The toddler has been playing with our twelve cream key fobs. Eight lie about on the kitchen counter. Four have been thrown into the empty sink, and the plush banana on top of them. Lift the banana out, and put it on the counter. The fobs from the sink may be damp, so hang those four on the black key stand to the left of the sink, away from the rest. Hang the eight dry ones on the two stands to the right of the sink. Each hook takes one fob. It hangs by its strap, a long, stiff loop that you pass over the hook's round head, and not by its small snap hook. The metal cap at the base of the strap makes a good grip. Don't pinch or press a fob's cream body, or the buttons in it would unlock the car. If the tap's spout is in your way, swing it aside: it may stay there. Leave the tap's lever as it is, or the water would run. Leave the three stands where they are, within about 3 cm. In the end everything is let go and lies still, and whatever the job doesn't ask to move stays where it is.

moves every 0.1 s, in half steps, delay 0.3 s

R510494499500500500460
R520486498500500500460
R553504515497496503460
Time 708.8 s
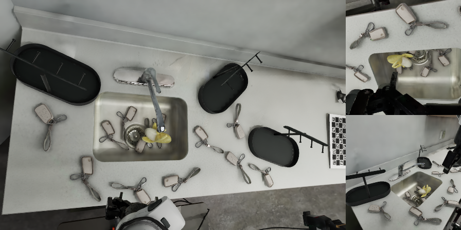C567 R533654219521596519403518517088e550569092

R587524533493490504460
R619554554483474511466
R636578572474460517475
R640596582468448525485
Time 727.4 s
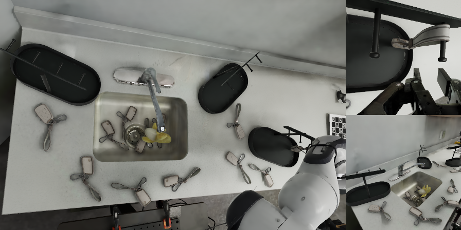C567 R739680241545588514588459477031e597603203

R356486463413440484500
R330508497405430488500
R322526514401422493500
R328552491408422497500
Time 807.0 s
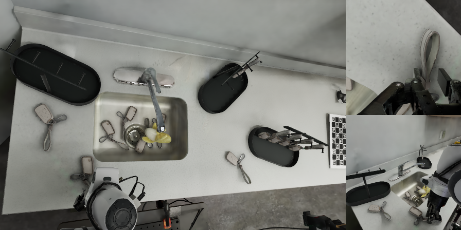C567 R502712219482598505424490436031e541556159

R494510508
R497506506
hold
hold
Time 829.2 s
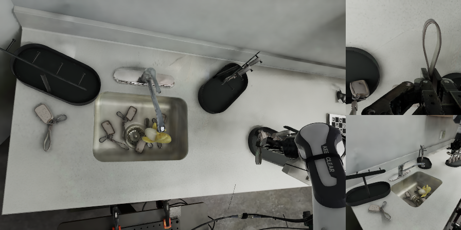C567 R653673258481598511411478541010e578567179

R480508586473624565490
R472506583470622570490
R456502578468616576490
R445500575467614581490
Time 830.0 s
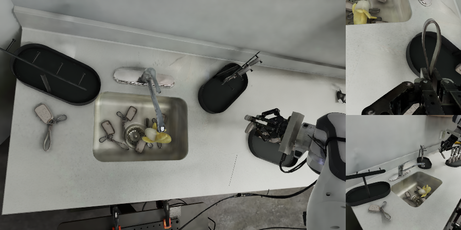C567 R643672283451577541531472591010e586577189

R474552550479542553490
R477548542484524538490e526540525
R480536534487512524490e518530519
R485524531488508514490
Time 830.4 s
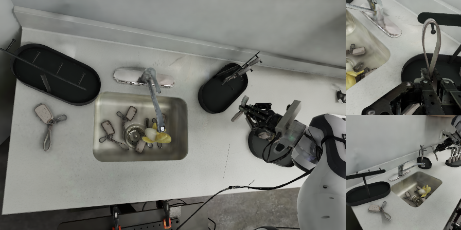C567 R635674294443560556570499571010e587580191

R492520527490506510490
R495520524490506507490
R501522518491506506490
R503522514490506504490
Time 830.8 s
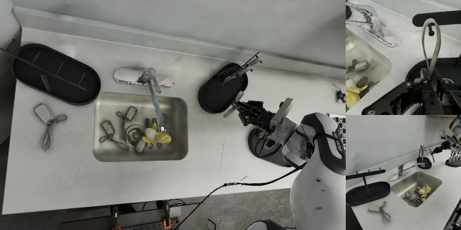C567 R631678298440555558573509568010e589583193

R505524511490506504490
R505522511490506504490
R505522511490506504490
R505522511490506504490
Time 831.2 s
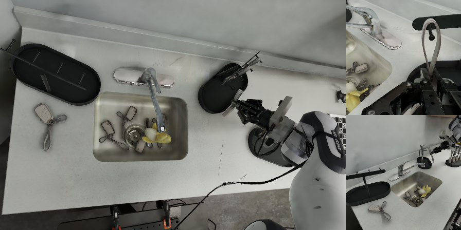C567 R630677299439555558573510568010e589583194

R504520510491504503490
R504516507494502503490
R501510504
hold
hold
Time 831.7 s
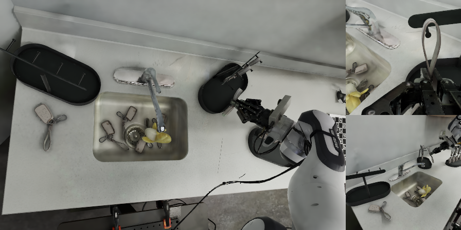C567 R630679300440555558574513566010e590584194

R500494497
R499496496
R499496496
R497498494
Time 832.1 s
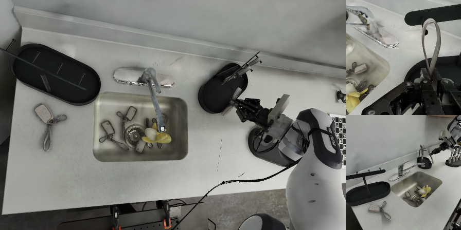C567 R631681301440556557575514565010e590586195

R497498494
R497498494
R497498494
R497498494
R493500498
R487502501
R484504504
R481506507
R483506505
R487506504
R491506503
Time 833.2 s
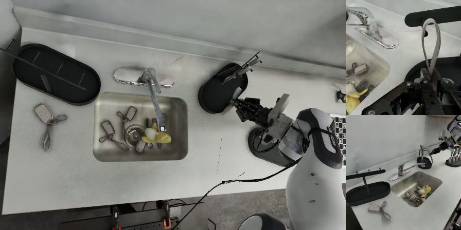C567 R630681302440556557574514565010e590586195

R493506501
R493508501
R493508501
R494506503
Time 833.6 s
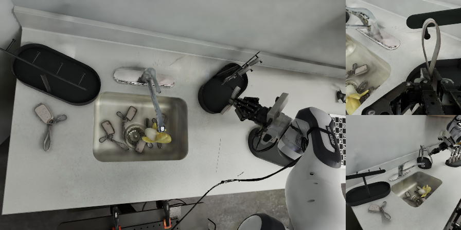C567 R629681302439555557574514566010e590586196

R496506504
R499502504
hold
R497502506
R494502508
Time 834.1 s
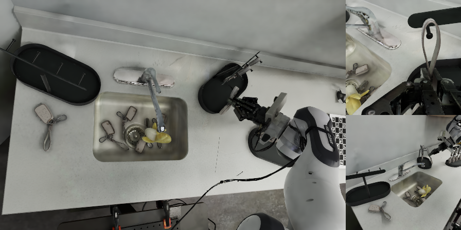C567 R628681302439556556574514566010e589586196

R491504511
R488504514
R491504511
R497502508
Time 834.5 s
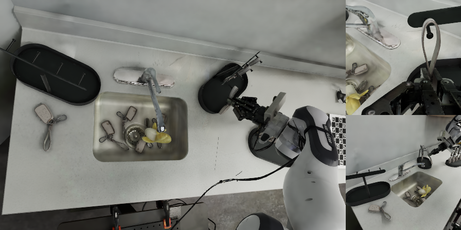C567 R628682303440556556574514566010e589586196

R500502506
R501500504
R501500504
R501500504
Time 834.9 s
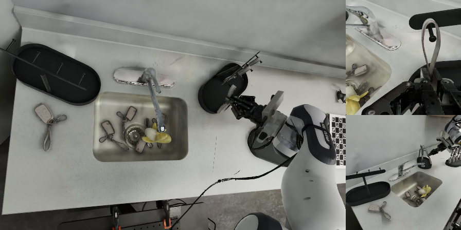C567 R626683304440557556574514566010e588586196

R503500503
hold
hold
hold
hold
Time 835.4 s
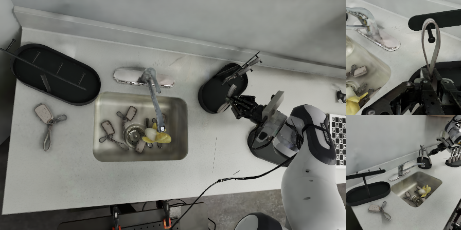C567 R626682304440556557574514565010e588586196

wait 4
R499502504
R497504508
R493506513
R490508515
R487510518
R487508518
R490506515500500497521
R494504511500500497521
